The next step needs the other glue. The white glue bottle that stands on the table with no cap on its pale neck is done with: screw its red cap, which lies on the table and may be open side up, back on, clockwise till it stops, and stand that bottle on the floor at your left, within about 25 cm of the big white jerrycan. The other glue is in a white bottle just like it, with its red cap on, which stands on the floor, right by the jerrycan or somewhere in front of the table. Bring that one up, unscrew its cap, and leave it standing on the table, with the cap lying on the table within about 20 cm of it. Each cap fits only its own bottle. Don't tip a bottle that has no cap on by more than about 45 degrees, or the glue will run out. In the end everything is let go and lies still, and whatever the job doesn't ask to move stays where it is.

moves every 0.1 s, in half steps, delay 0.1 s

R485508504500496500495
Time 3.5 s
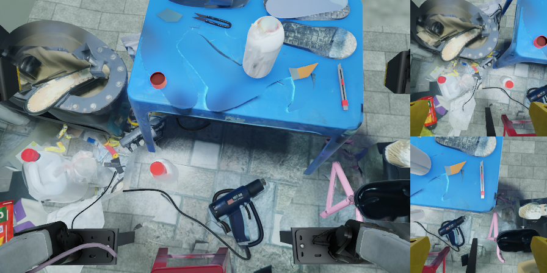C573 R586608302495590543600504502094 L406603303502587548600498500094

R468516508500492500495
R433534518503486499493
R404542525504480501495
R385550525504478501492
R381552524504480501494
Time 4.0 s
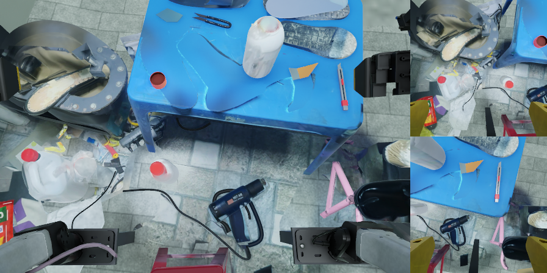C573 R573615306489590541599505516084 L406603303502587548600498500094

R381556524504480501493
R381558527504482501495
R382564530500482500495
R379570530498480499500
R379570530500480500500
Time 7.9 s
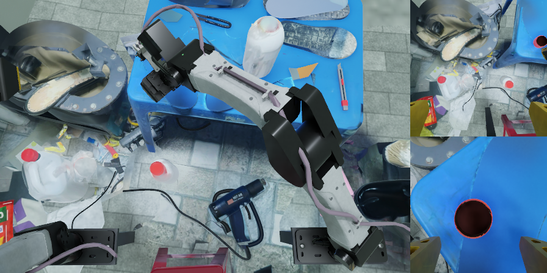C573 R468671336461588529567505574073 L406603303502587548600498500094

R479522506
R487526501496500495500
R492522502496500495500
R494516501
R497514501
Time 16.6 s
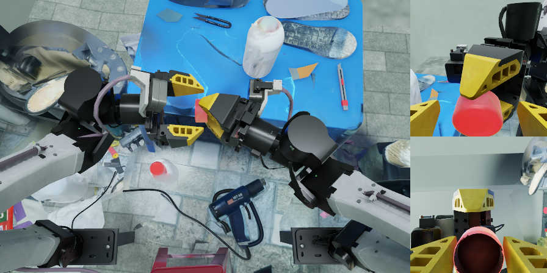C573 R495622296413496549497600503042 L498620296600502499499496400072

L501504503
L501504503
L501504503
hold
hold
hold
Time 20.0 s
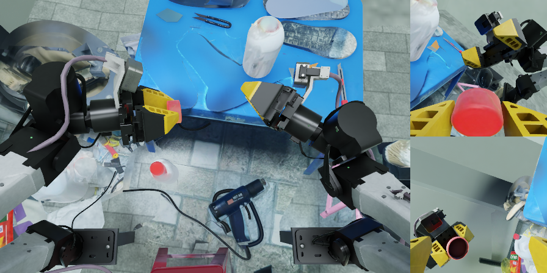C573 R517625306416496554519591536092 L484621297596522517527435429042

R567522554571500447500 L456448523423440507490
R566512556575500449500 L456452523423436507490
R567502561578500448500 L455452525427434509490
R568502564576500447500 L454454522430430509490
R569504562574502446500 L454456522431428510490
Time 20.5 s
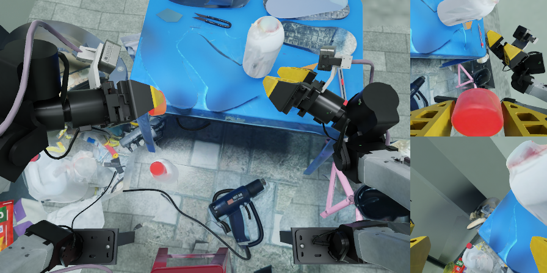C573 R532632318417501556545561565093 L475616298583547531552415490042

R569502562574502446500 L455468525429424513490
R568504564574502446500 L456474523430420516490
R552516559565502452500 L457474522437418518490
R537528553554502459500 L455472521442414522490
R511546541535500473500 L452472521448412523490
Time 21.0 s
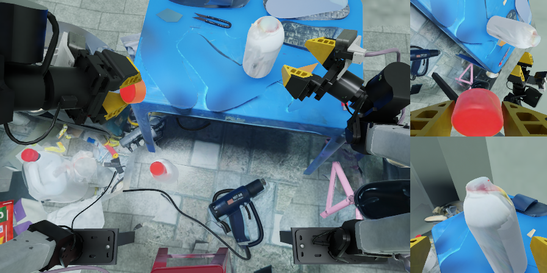C573 R544636331419502559558516580093 L466610298557575534552435556042

R497552537524502482500 L452474521455412525490
R494546527514502490500 L461480520467428521490
R495534523507502493500 L470486516479442517490
R497512519508502496500 L480492508491464511490
R502498518507504497500 L489496502497480505490
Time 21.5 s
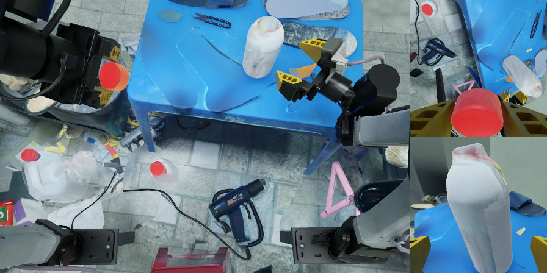C573 R544646335418503557557503582093 L459605300530591530526462589042

R504496515507504497500 L492498497498490503490
R506496513506506499500 L494502494
R506496513504506498500 L496502495
R504498512504504498500 L497502493
R503498509 L499502494
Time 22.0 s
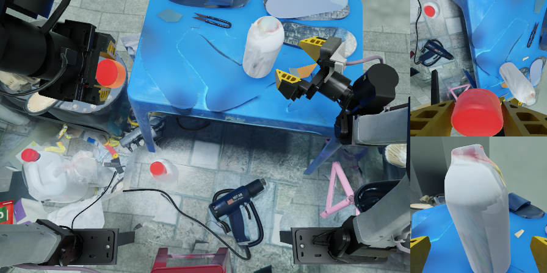C573 R544645336419502558558501581093 L458604300526591531521463591042

R503502507
R501502503
hold
hold
hold
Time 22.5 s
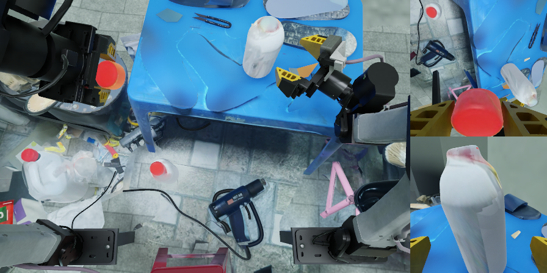C573 R544645337419502559559499581093 L458604300526592531521464591042

R492508504508500496500
R484514506514500493500
R470520516521500490500
R462522525524500489500
R458516535517502492500
R464512536509504494500
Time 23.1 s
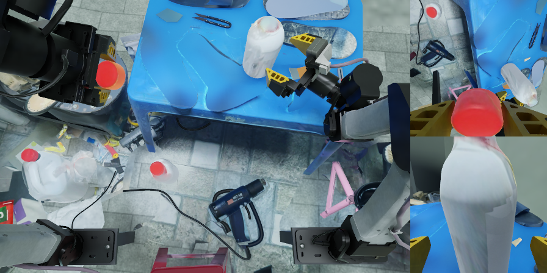C573 R538649340418501557557488581093 L458604300526592531521464591042

R477502528507504497500
R483504525
R484508521
R482508519
R485506516
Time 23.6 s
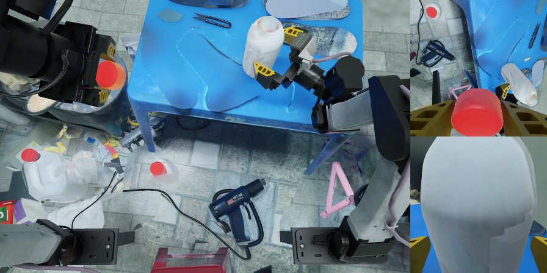C573 R532650346418500558557484580093 L458604300526592530521464591042

R488506514
R489506512
R489508512
R489508512
R491508511
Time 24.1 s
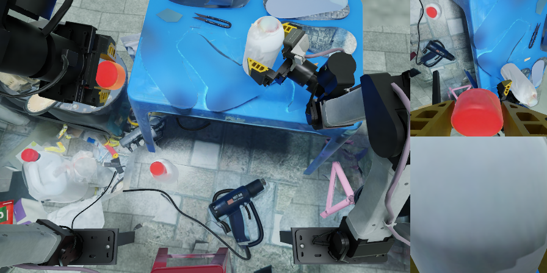C573 R529651348419500558557484580093 L458604300526592530521464591042

R496506507
R499504502
hold
R500504500
R500504500
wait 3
R500502500497500501464
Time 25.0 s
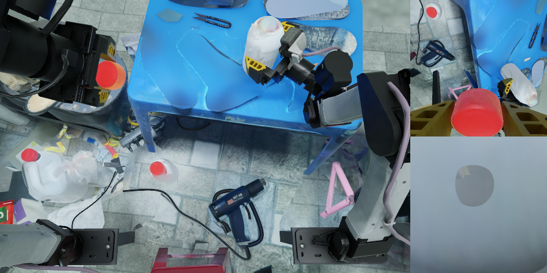C573 R528652349419500559558484580093 L458604300526592530521464591042

R500502500500500500464
R502500501500502500482
R502500501500502500485
R502500501500502500486
R502500501500502500486
R502492501
R502482501
R494466494
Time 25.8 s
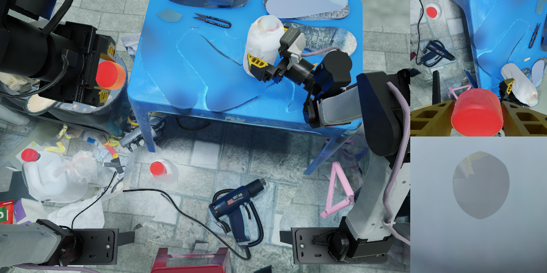C573 R528652349419500558558484580073 L458604300526592530521464591042

R484450487504500498490
R463446468508498496490
R442444450514494493490
R444444451519492493490
R439442450522492493490
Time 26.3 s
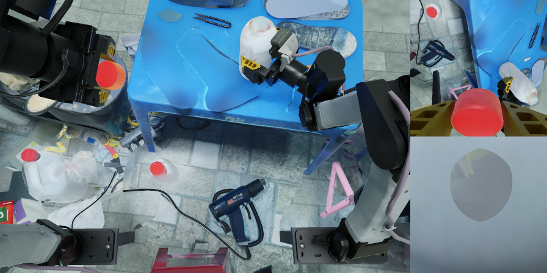C573 R523652346420506559558484580073 L458604300526592530521464591042

R440440449524494492490
R444438451526496493490
R437436446529494493490
R437434446529496493490
R443434452528496494490
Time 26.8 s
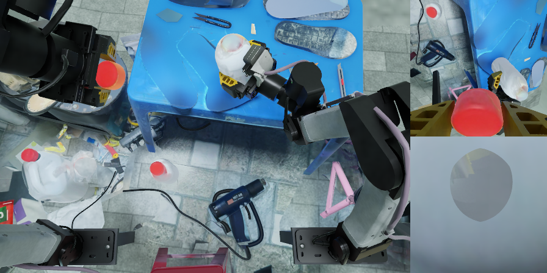C573 R509651337418510556552476582073 L458604300526592530521464591042

R443432452528496494490
R441430451529498495490
R446428455529498495490
R443428452531498497490 L508500496
R443424452531498497490 L513500492
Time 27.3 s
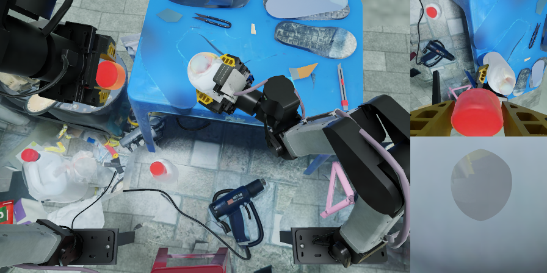C573 R495651326416514553546466582073 L458604300526592530521464591042

R448424456530498498490 L513500492
R452422461529498503490 L513500492
R459420468528500504490 L514498490
R466418475527500506490 L514498490
R470416480524500507490 L510498492
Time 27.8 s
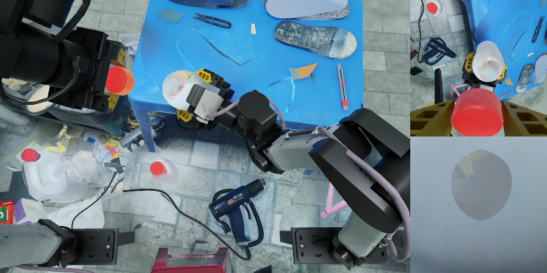C573 R484652317416518551540456580073 L462605297527592529523464590042

R476416486522500510490 L505498496502494501490
R476414489521498512490 L506498494
R478412490520498513490 L507498493
R477412492520496513490 L509498494
R475412491519496515490 L509498494
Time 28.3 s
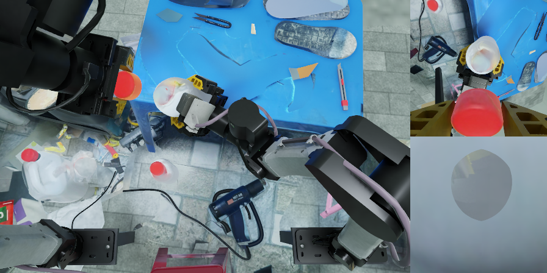C573 R481652314418520553539451578073 L465605295526592529523465591042

R477410492521494516490 L505498496
R482410495518494517490 L505496496
R484410499517496518490 L505496496
R487408501518496519490 L504496498
R487408501518496519490
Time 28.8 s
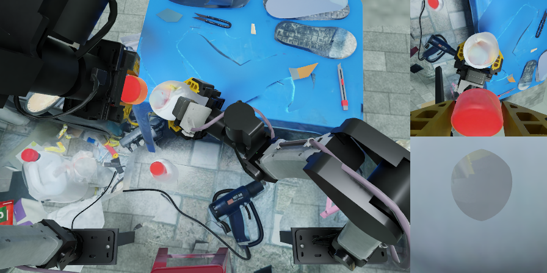C573 R479653313418521553537450578073 L467605293526592529523465591042

R487408501518496519490 L498496503
R487412501517496518490 L496496502
R490424501514496514490 L498496503
R494454501511498509490 L498496503
R497488498 L499496502
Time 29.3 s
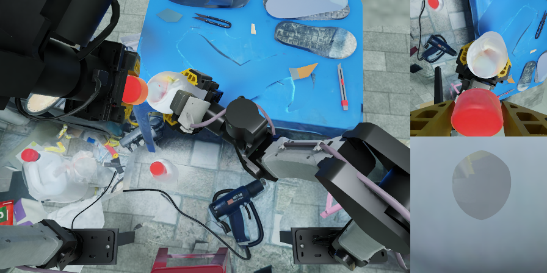C573 R478642314416510554541447574073 L467604293525592530522464591042

R499510497
R499514497
R501514498
R501514498
R501512498 L501510506
R500512500 L505518511
R500512500 L508538520501502498490
R501512498 L510556525499502497490
